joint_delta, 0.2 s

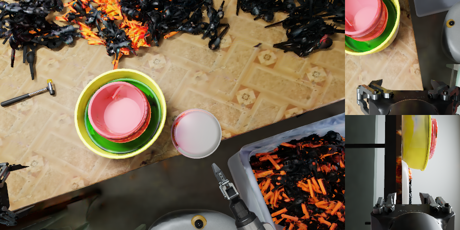R joints -24 54 -92 85 -5 -37 75, 372 -52 14, 87 49 -1, 1 1 100, 50. L joints -1 21 44 -115 -20 9 59, 309 445 206, 24 -19 -95, -96 -17 -21, 102. Camera 328 25 865, 25 7 -96, 1 -100 -7

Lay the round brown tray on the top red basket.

R501501503498499501499499 L500500500500500500500501
